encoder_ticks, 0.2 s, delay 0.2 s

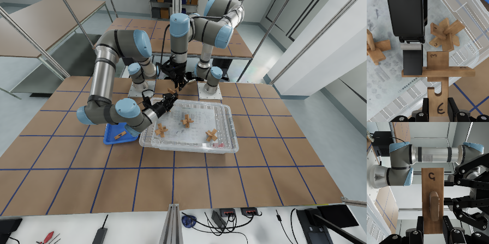R joints 96 -54 65 -13 -43 91, 427 -1 352, -74 68 -1, -1 0 100, 28. L joints -120 -90 -88 -92 90 11, 362 15 364, 0 0 -100, -67 -75 0, 28. Camera 870 7 819, -49 7 -87, 2 100 6
3136,1431,2790,1896,1563,3084,28,684,1024,1046,1001,3075,2175,28

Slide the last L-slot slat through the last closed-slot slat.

3144,1422,2804,1890,1570,3084,43,684,1024,1046,1001,3075,2175,0
